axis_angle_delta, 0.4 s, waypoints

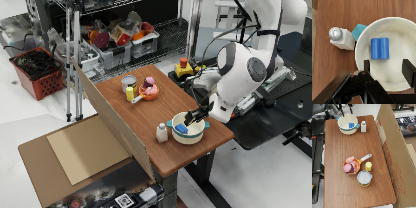R 526 202 97, 22 -45 -86, -97 -11 -20, 49. Camera 1020 811 854, -37 -66 -66, -88 48 1

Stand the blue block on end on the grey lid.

position: 1.3 -3.0 -6.2; rotation: 0.46 0.32 0.83 0.2; gripper: 4.9
